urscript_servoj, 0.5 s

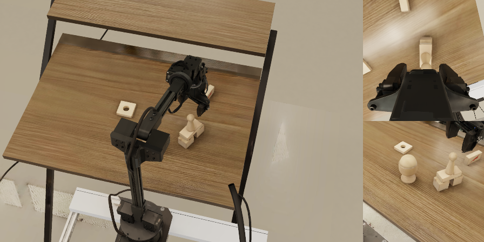R joints -10 4 11 1 75 17, 303 -59 135, 0 0 -100, -48 -88 0, 49. Camera -420 -183 1182, 54 11 -84, 21 -98 0
servoj([-0.1794, 0.0658, 0.1975, 0.0173, 1.3081, 0.3016])
rq_move(6)

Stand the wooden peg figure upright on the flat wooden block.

servoj([-0.1691, 0.1251, 0.0989, 0.0191, 1.3451, 0.3121])
rq_move(0)
